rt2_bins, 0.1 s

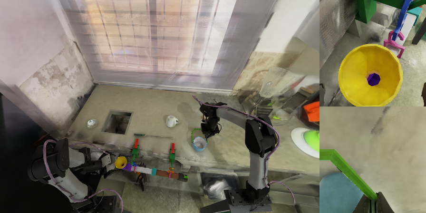R 334 -256 60, -17 3 -98, -14 -99 -1, 5. L 216 333 -16, 27 -73 -63, -95 -32 -4, 89. Camera -79 64 875, 64 -3 -77, -4 -100 0

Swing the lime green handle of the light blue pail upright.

0 128 128 130 126 116 128 255 128 128 128 128 128 128 0
